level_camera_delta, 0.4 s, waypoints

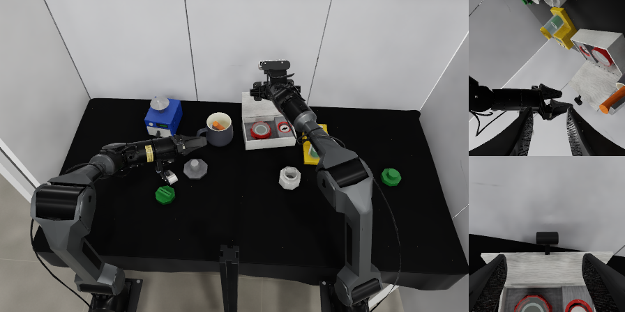R 110 763 803, -9 58 81, 99 1 11, 67. L -95 772 595, 91 19 36, -38 71 60, 30. Camera 961, 0 81 58, 100 0 0

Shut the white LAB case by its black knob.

R501498505502499500499 L500500500500500500501
